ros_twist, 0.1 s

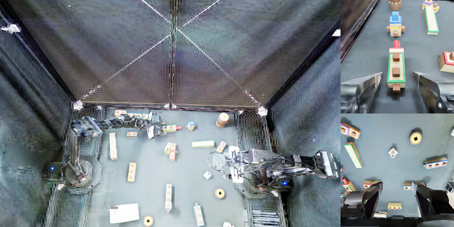R 0 -254 262, 0 29 -96, -100 0 1, 56. L 281 33 33, 11 -82 -57, -99 -13 -1, 56. Camera -220 6 1246, 44 0 -90, 3 -100 2

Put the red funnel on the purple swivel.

right_twist: {linear: {x: 0.000, y: 0.000, z: 0.000}, angular: {x: 0.00, y: 0.00, z: 0.00}}
right_gripper: {position: 0.055}
left_twist: {linear: {x: 0.000, y: -0.023, z: -0.010}, angular: {x: 0.00, y: 0.00, z: 0.00}}
left_gripper: {position: 0.055}
